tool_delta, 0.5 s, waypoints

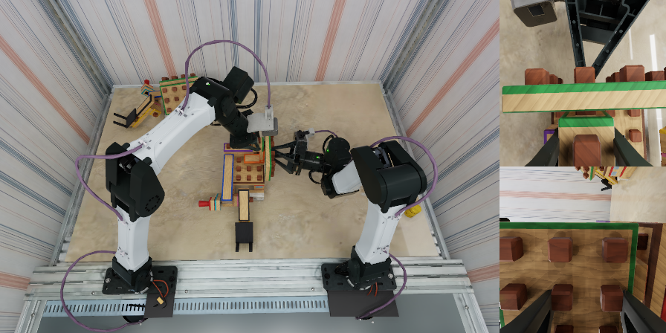R 69 716 450, -97 1 24, 1 100 3, 45. L 14 663 453, 50 87 2, -1 3 -100, 31. Camera 845, -1 87 49, 100 1 0

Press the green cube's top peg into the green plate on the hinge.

R479504509499489499455 L533504503499512506469
